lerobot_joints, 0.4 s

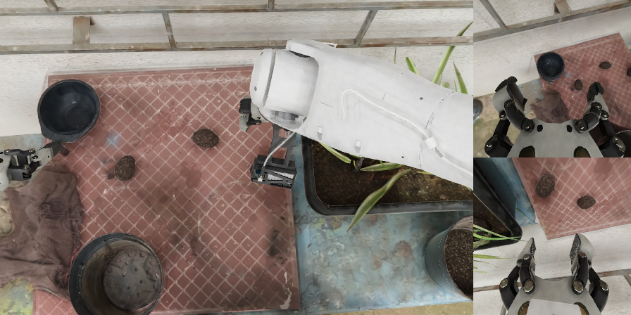R joints 25 -82 -46 -75 -100 -43 -25, 497 -59 168, 14 7 -99, 17 98 10, 72. L joints 87 -75 -111 -117 58 -25 -64, 461 348 230, 79 -21 -58, -25 -97 1, 120. Camera 222 1 935, 26 -1 -97, -2 -100 0
{"right_j1.pos": 25.2, "right_j2.pos": -81.8, "right_j3.pos": -46.1, "right_j4.pos": -75.1, "right_j5.pos": -99.7, "right_j6.pos": -42.8, "right_j7.pos": -25.0, "right_grip.pos": 60, "left_j1.pos": 87.1, "left_j2.pos": -75.2, "left_j3.pos": -111.5, "left_j4.pos": -116.5, "left_j5.pos": 57.5, "left_j6.pos": -24.5, "left_j7.pos": -63.8, "left_grip.pos": 100}

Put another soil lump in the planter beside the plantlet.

{"right_j1.pos": 20.4, "right_j2.pos": -89.7, "right_j3.pos": -45.5, "right_j4.pos": -67.4, "right_j5.pos": -91.8, "right_j6.pos": -43.1, "right_j7.pos": -18.6, "right_grip.pos": 60, "left_j1.pos": 87.1, "left_j2.pos": -75.2, "left_j3.pos": -111.5, "left_j4.pos": -116.5, "left_j5.pos": 57.5, "left_j6.pos": -24.5, "left_j7.pos": -63.8, "left_grip.pos": 100}
